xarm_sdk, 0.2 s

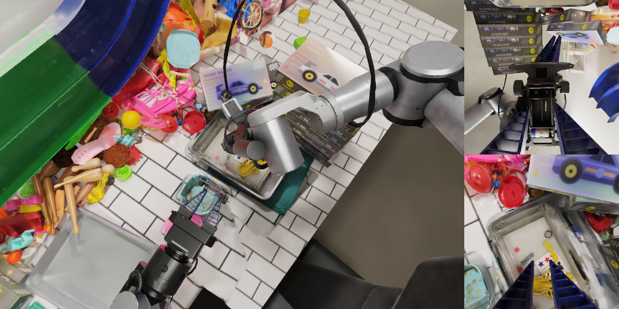R 484 -189 137, 49 -16 -86, -29 -96 1, 24. L 407 -9 211, 17 -98 0, 98 17 1, 36. Camera 310 38 771, 22 -26 -94, -76 -66 1
right.set_servo_cartesian([483.8, -188.7, 137.0, 179.3, -31.0, -16.7])
right.set_gripper_position(197)
left.set_servo_cartesian([407.1, -9.1, 211.3, 132.0, 89.6, 52.0])
left.set_gripper_position(294)

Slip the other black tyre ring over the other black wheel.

right.set_servo_cartesian([495.7, -197.8, 116.4, 179.6, -31.5, -23.2])
right.set_gripper_position(189)
left.set_servo_cartesian([389.2, 0.5, 212.6, 114.7, 89.7, 34.9])
left.set_gripper_position(0)
